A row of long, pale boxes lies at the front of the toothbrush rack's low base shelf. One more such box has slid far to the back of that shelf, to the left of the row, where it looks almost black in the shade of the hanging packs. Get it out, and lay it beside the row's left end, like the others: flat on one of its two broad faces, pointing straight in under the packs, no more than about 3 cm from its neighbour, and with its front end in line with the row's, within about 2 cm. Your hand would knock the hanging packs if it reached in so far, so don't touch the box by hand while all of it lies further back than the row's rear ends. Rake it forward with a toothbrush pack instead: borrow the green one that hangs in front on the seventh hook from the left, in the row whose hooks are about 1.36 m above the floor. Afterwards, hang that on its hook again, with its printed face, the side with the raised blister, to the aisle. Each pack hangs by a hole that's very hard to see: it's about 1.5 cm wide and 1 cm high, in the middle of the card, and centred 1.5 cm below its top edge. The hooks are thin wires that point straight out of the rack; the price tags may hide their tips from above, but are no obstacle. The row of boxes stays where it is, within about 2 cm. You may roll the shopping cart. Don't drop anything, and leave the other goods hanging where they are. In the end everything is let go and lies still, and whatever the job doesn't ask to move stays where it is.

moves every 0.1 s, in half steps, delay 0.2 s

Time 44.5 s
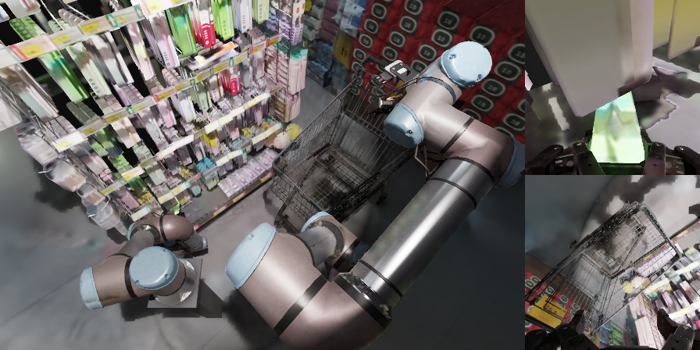C558 R588648388502587549400501502088 L352904432479557579598515515060

L508496507502508501490
L509498505500508500490
L508500502500508500490
L506500502
L506498502
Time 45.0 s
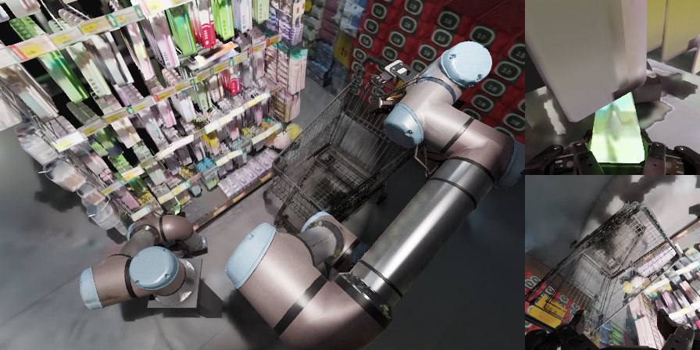C558 R588648388502587549400501502088 L353904433482556580598515511060

L506498502
L508498501500504500490
L508498501
L510496501500506500490
L510496503
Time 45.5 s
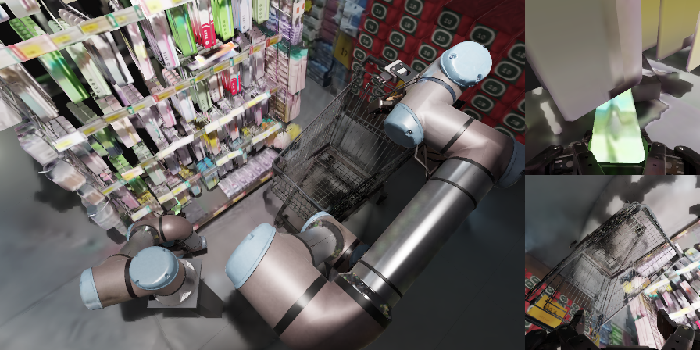C558 R588648388502587549400501502088 L354904433484557581598515509060

L509496505
L507496504501504503490
L507496504
L507496504501504503490
L505496504
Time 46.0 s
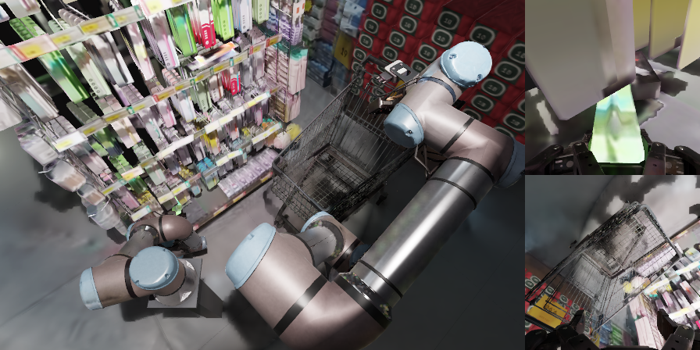C558 R588648388502587549400501502088 L355904433485557581599515507060

L504498501
hold
hold
hold
hold
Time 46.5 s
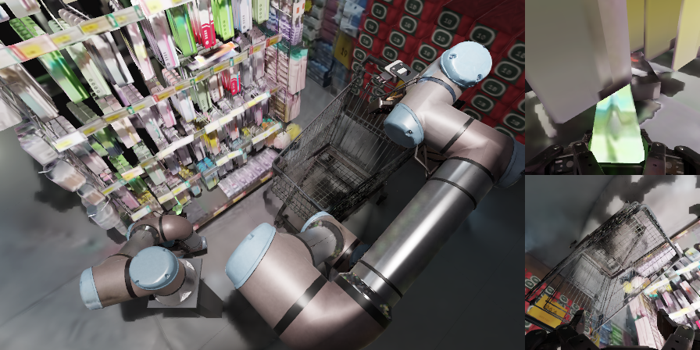C558 R588648388502587549400501502088 L356904433486557581599516506060

hold
L506500502500506494490
L513500504501512490490
L523502505499520483490
L533504508500526479490
L543504511500530481490
L548502513499532485490
L564502504499518491490
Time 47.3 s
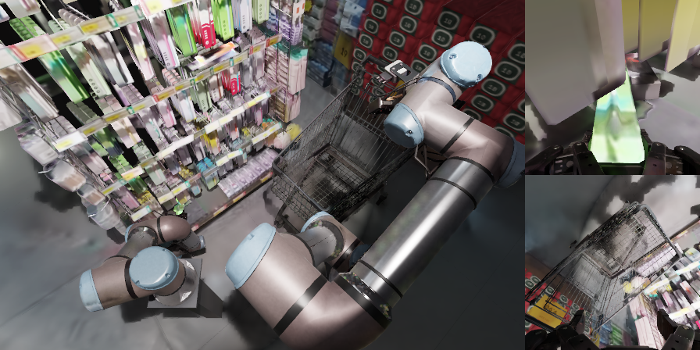C558 R588648388502587549400501502088 L359904434496557582599510498060

L578502498499502496490
L592500496499482497490
L601498499501468498490
L607496500500458500490
L610496504500452500490
